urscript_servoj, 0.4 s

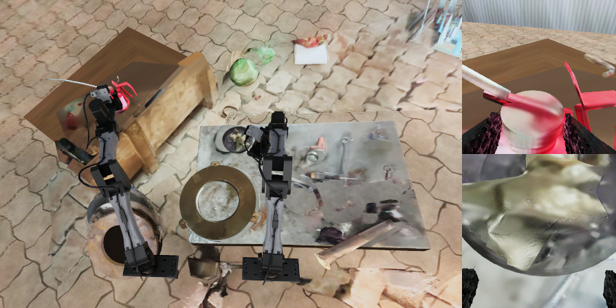R joints -4 141 113 -49 -36 -68, 522 -166 20, 22 57 -79, 93 -37 -2, 93. L joints 21 155 139 10 8 1, 709 483 194, 97 23 -12, 23 -97 0, 49. Camera -125 -195 1158, 47 10 -88, 4 -99 -9
servoj([-0.0725, 2.4645, 1.9709, -0.8585, -0.6286, -1.1936]) # right
rq_move(2) # right
servoj([0.3718, 2.7072, 2.4190, 0.1725, 0.1342, 0.0149]) # left
rq_move(121) # left

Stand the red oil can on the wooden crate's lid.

servoj([-0.0725, 2.4657, 1.9710, -0.8585, -0.6286, -1.1936]) # right
rq_move(1) # right
servoj([0.3803, 2.7109, 2.3916, 0.2367, 0.1259, 0.0066]) # left
rq_move(235) # left
